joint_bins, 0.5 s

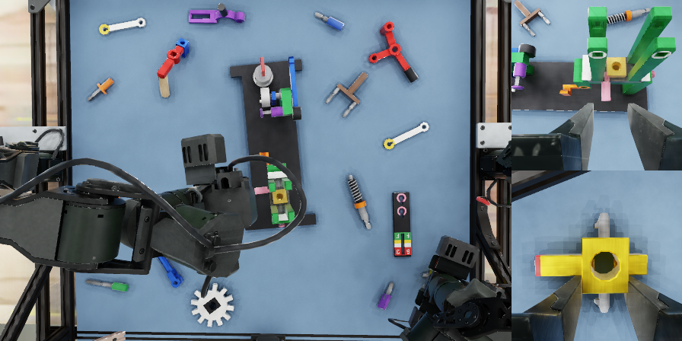R joints 53 101 52 -46 -16 -106, -236 -339 17, -10 -24 -97, -94 35 1, 31. L joints -10 98 85 -48 -9 -13, -47 42 195, 7 -51 -85, -99 -11 -1, 27. Camera 4 2 697, -2 3 -100, 0 -100 -3

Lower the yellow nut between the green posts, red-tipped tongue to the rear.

128 111 148 91 128 128 0 128 128 128 128 128 128 88
